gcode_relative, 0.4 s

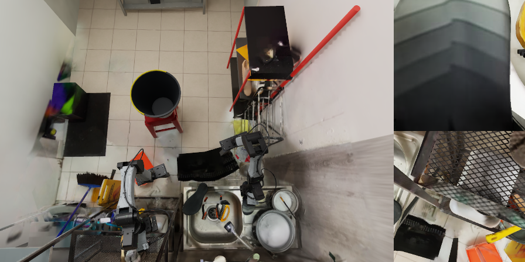R 280 -355 309, 47 1 -89, 0 -100 -1, 98. L 359 240 16, 46 -19 -87, -39 -92 -1, 72. Camera 119 -26 1382, -20 8 -98, 37 93 0

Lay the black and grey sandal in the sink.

T2 G91 G1 X-1.3 Y-9.8 Z36.4 A0.3 B0.0 C-1.8 S67.3
